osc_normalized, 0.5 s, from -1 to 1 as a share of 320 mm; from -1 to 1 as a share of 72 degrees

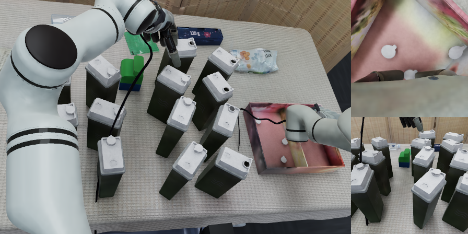R 409 -537 14, 0 -1 -100, 59 -81 0, 16, tips -12 99 114, -29 113 142, -31 81 89, -41 86 70, -56 84 59. L 537 -40 223, -37 -59 -72, 93 -15 -35, 93, tips -11 71 140, -2 152 148, 13 80 96, 28 85 79, 41 88 64. Camera -5 199 853, 47 -28 -83, -14 -96 25

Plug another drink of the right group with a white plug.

[-0.001, 0.002, 0.150, -0.005, -0.001, -0.001, 0.93, 0.000, 0.000, 0.000, 0.000, 0.000, 0.000, 0.000, 0.000, 0.000, 0.000, 0.000, 0.000, 0.000, 0.000, 0.000, -0.004, 0.003, -0.019, -0.001, -0.001, 0.000, -1.00, 0.000, 0.000, 0.000, 0.000, 0.000, 0.000, 0.000, 0.000, 0.000, 0.000, 0.000, 0.000, 0.000, 0.000, 0.000]
